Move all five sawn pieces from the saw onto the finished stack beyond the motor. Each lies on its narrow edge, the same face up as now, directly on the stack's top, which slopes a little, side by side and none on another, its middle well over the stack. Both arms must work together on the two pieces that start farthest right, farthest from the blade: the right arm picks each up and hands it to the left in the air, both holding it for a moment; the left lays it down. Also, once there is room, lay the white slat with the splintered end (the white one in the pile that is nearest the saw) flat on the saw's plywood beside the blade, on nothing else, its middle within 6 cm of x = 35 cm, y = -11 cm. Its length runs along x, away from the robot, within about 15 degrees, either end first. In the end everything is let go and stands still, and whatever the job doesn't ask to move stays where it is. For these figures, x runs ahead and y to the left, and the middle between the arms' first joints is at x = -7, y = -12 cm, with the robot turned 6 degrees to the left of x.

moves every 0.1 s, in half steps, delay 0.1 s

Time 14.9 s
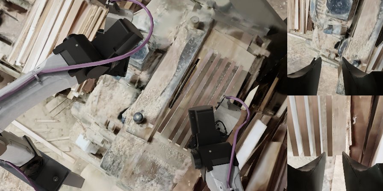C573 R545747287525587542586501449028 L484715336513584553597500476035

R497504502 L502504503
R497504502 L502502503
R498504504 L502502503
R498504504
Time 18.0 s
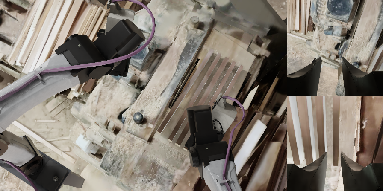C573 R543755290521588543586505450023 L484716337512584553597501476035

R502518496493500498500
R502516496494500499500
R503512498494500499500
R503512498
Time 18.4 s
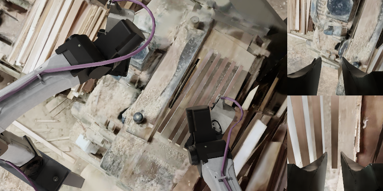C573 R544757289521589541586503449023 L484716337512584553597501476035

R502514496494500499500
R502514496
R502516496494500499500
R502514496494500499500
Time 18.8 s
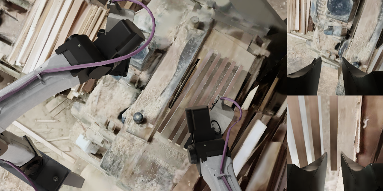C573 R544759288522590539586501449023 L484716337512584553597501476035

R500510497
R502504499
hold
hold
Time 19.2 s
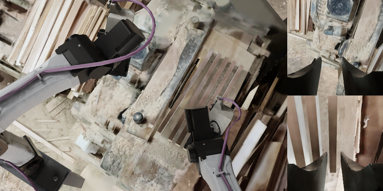C573 R544761288522590537586500449023 L484716337512584553597501476035

R500500500499500498477
R500500500499500498477
R500500500500500500490
R502500499500500500490
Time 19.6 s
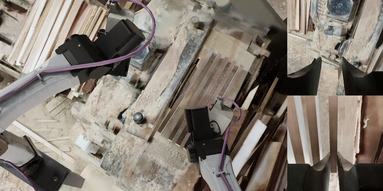C573 R544761288522590537586500449010 L484716337512584553597501476035

R502500499498500501490
R499470506507500502490 L509490498500498500500
R497440512518500504490 L518482496499496498500
R497428515521500504490 L518480496
R498414517525500506490 L523486494497494500500
R498416514525500506490 L531490491496492501500
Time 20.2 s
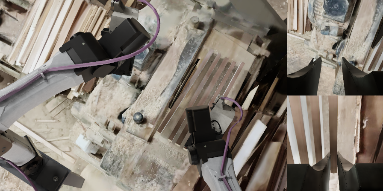C573 R544757289521588542586503449010 L488714336513584553597500477035

R480414513521492501490 L538496490494490502500
R460410514519484498490 L537498491496490501500
R455414518516482495490 L528498493497490500500
R436424525518478494490 L523500494497490500500
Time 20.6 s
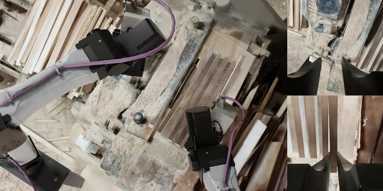C573 R541749289519586547588506452010 L494713334510586550598501479035

R425436524517476489490 L523500494496490501500
R428448519514476489490 L521502494496490501500
R426452523515478490490 L522508493496492501500
R427458524515480490490 L522510493497494500500
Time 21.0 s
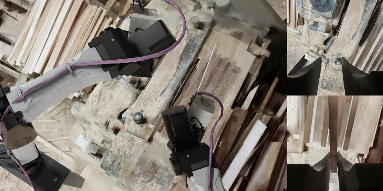C573 R529743291516583554593506464010 L499713333508587548599500483035

R421462526517480489490 L525510493
R415464524518478491490 L529516495
R417466525518478491490 L530518496502496499500
R432468523517482492490 L524516499
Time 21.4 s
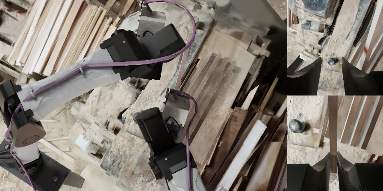C573 R516741293512580559597503476010 L504716332509587548599499484035

R443474522513488494490 L516524498501496502500
R453480522513494497490 L508530497499496506500
R456482522513496500490 L501534494498498507500
R462484520511498501490 L496532495498498507500
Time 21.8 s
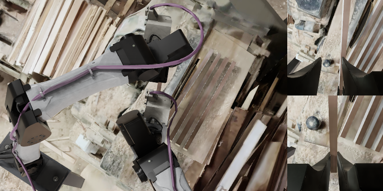C573 R508742294510577562599500483010 L508718331509587548599499485035

R469484519510500503490 L495530497498498507500
R476480519510502503490 L492526496498498507500
R482482516510502503490 L490524497499498508500
R487482513507502502490 L489522496499500508500
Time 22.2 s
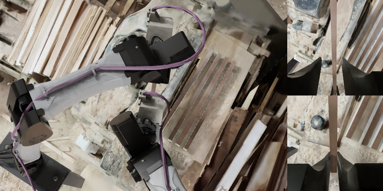C573 R506744295511577563599499484010 L509720331509587548599498485035

R491486507 L489522496499500508500
R492492503503500500490 L488522497498500507500
R496494501 L488520497498500507500
R494494502 L486520498498500507500
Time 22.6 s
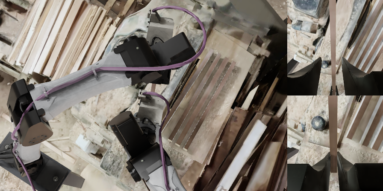C573 R505744295511577563599500484010 L509720331509587548599498485035

R494494502 L488518497498500507500
R494494502 L488518497498500507500
R494494502 L488516497498498507500
R494494502 L486516498498500507500
R496494501 L486516498498500507500
R496494501 L486516498498500507500
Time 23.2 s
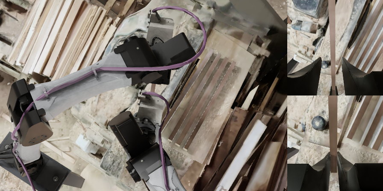C573 R505744295510577563599500484010 L509720331509587548599498485035

R498494501 L486516498498498507500
R500494503 L488516497498498507500
R500494503 L489514499498500507500
R498494501 L489514499498500507500
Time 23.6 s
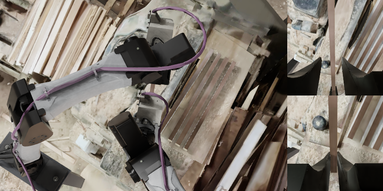C573 R505744295510577563599500484010 L509721331508587548599499485035

R498494501 L489514499498500507500
R500494503 L489514499498498507500
R500494503 L489514499498498507500
R498494501 L489512499499500506500
R498494501 L489510499
R500494503 L492508499
R500494503 L493502501
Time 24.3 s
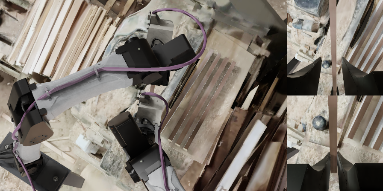C573 R505744295510577563599500484010 L508722331507588547599500485035

R500494503 L496502501
R500494503 L494502499
R500494503 L494502499
R498494501 L493502501
R498496501 L493502501
R498496501 L496502501
R498496501 L496500501
R498496501 L496500501
R498496501 L498520507498500501500
R498496501 L502536512496500501500
R498496501 L500542510492502503500
R498496501 L496544508491502505500
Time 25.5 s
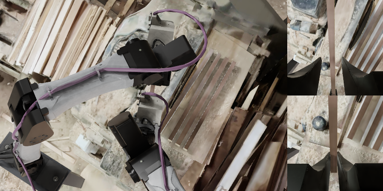C573 R505744295511576564599500484010 L509725332508588548599499485035

R498496501 L495542507492502503500
R498496501 L495536504494502502500
R498496501 L496532501494502502500
R498496501 L496524501494502502500
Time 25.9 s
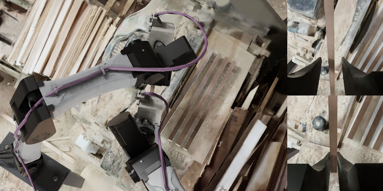C573 R505744295511576564599500484010 L510729333507588547599500485035

R498496501 L494524502495502504500
R498496501 L494526502495502504500
R500496503 L494526502495502504500
L494520499497500502500
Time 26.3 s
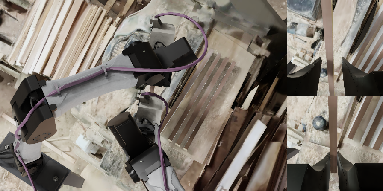C573 R505744295511576564599500484010 L510732333507588547599500485035

R498496501 L498514497500500503500
L498510497
L496508498
L496508501
R500496503 L496508501
L496508501
L496508501
L496508501
L496508501
L497506500
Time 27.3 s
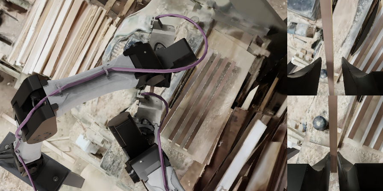C573 R505744295511576564599500484010 L510733333506588546599501485035

L497504500
hold
L498500501500500500464
L500498500500500500464
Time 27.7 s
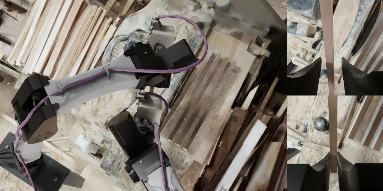C573 R504743295510576564599500484010 L510734333506589546599502485026

L500498500500500500483
L500498500500500500490
L500498500500500500490
L500498500500500500490
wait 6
R502500499499500498520
R502500499499500498520
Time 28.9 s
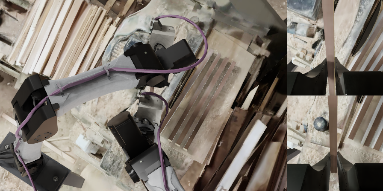C573 R504743295511576564599500483011 L510734333506588546599501485010

R502500499499500498516
R502506496
R502508496 L501496502
R502508496 L501496502
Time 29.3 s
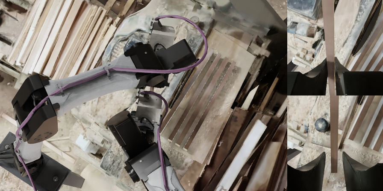C573 R504742296510576565599500484029 L509734333505589546599502485010

R503484478501502502500 L501496502
R504462456502502503500 L503496500
R504460438 L497486528499502496490
R507466428504504505500 L492476555499506493490
R510492436 L493472559498506491490
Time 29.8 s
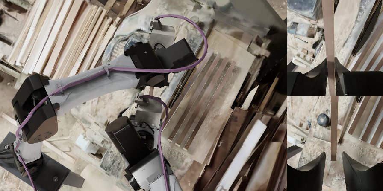C573 R504736291508574567599502486029 L509733334505589546599502485010

R521516458494508502500 L476476557497510492490
R528524478491510502500 L463482547495514494490
R534524485491512505500 L452484546496516495490
R540520489489514506500 L440488547496516495490
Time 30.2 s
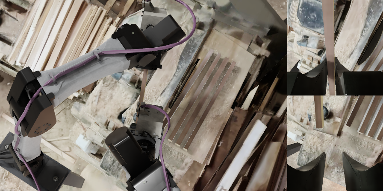C573 R504734287508574567599502485029 L504731346507589546599500485010

R544520491488514507500 L439488546496518495490
R540518489489514506500 L445488541498518494490
R536508494492514509500 L449504538495520497490
R534500498493514511500 L452516536492520499490
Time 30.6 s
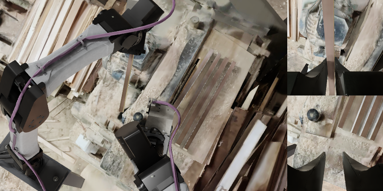C573 R510735288511576564598503480029 L494732356508589545598500482010

R534492504497514512500 L450526540488518502490
R522490503499512511500 L467524526491516502490
R522502503495512509500 L470520534494516499490
R528516503491514507500 L470508546496518495490
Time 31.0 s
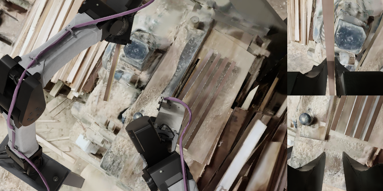C573 R514735289512578562597504475029 L485734363508590542598502478010

R535528505487516506500 L460500559498516494490
R524528501488512504500 L474496548499514493490
R521526501488512507500 L478498546499516493490
R524522501489512509500 L476502550499518493490
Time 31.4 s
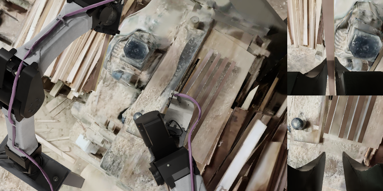C573 R519736290515580559595504471029 L477736371508591540597502475010

R532518505489514509500 L466510560499518493490
R522518503491512507500 L472508548499516493490
R521520501491512507500 L475512545499516493490
R524520501491512507500 L476514550499518493490
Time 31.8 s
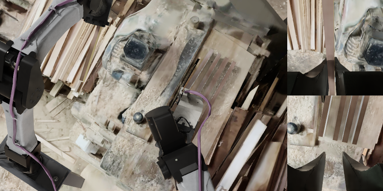C573 R523736291516581556594505466029 L469739379509592538596502472010

R532520502488516507500 L468522559499520493490
R524520501489512506500 L473518547499516493490
R521522504491514507500 L476524544501514494490
R522524503489514509500 L480528549502512493490
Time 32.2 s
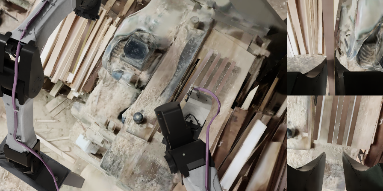C573 R528737292517583553592505462029 L462743386510593536595502468010

R531526504489516509500 L475538558505510493490
R523524500491514507500 L478530543502508493490
R517524499491514507500 L480540533501508494490
R516526498489514509500 L489546534502508493490
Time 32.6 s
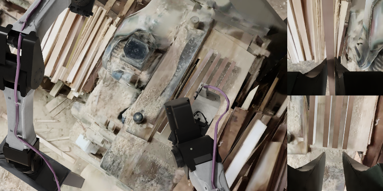C573 R532738293518584550590506457029 L456750393510593536594503466010

R521530501489516509500 L484560538503508495490
R517528499489514509500 L484554525499506496490
R515534496489510506500 L484562518496506495490
R515542493491508505500 L485570517496506495490
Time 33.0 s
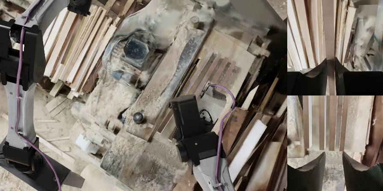C573 R534739294519586547588506453029 L453759398510592538594504466010

R521552491490506503500 L484582518496506495490
R520552489490504503500 L486572508495506497490
R518560481486502501500 L487574503495506497490
R514562479487502503500 L490580503496506495490
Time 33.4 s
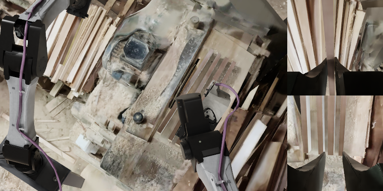C573 R537741295519586548587508451029 L450769402509592538594505466010

R514562482488502502500 L487592500495506497490
R514556479487502503500 L488580489490506497490
R511556479486502501500 L489580486492504499490
R508556478488502502500 L491570492
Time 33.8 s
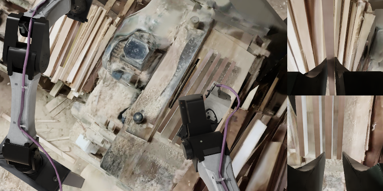C573 R538744296519586548587508452029 L447781404508592538594506465010

R508556478488502502500 L488570492497502500490
R509552475486504501500 L486560486494502499490
R510548477487504500500 L492554483493502498490
R512548480489504499500 L498546484496504495490
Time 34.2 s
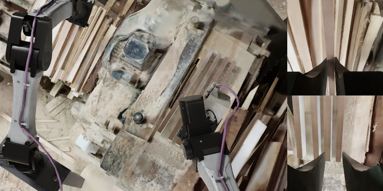C573 R538747296519586547587507452029 L447789405508592538593506465010

R514546479490506497500 L500542484495504494490
R515546478490506497500 L501542482493504495490
R517544479489506496500 L502540483495504494490
R511542479490506497500 L505534483495504494490
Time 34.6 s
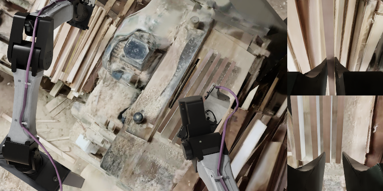C573 R538748296519586548587507452029 L446793404508592538593506465010

R505542478489506499500 L508532481495504497490
R500542477490506500500 L511532481495502497490
R500542477490504500500 L512530480
R503542478490506500500 L508526481
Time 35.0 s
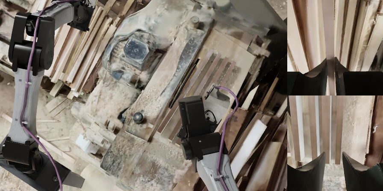C573 R538749296519586547587507452029 L446796404508592538593506465010

R503540478490506500500 L509520483
R503540478490506500500 L508518484
R503540478490506500500 L509518485
R503540478490506500500 L509518485
R503540478490506500500 L509518485
R503538478490506500500 L510516484
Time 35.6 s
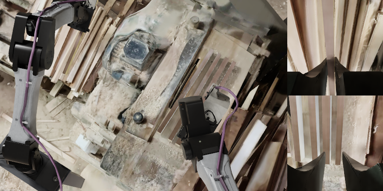C573 R538749296520586547587507451029 L446797404508592537593506465010

R502530480492504499500 L509516485
R501516489 L509514485
R499510493 L508512488
R499508493 L508512488
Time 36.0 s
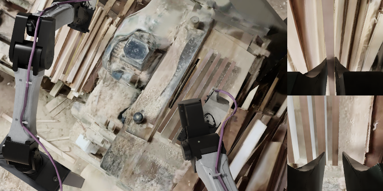C573 R539753294520587544586505450029 L446797403508592537594506465010

R499508493 L508512488
R499508493 L508512488
R499508493 L508512488
R499508493 L508512488
R499508493 L508510488
R499506496 L508508491
L508502497
L506500501
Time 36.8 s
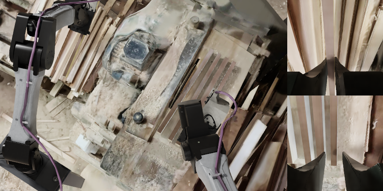C573 R539754293521588544586505449029 L446799402509593536593505465010

L504500499
L504500499
L506498501
L504498499
L506498501
L504498499
R499506498497500500495 L502502499
R500512497497500500495 L500506497498500501490
R500512497 L499506496
R500514497496500498500 L499508496
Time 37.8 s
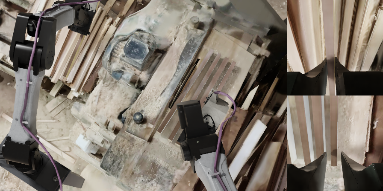C573 R539755293521588543586504449025 L447799402509593536593505465010

R500514497494500499500 L499506496
R502514499 L499506496
R502512499494500499500 L499508496497500500490
R502512499 L499508496
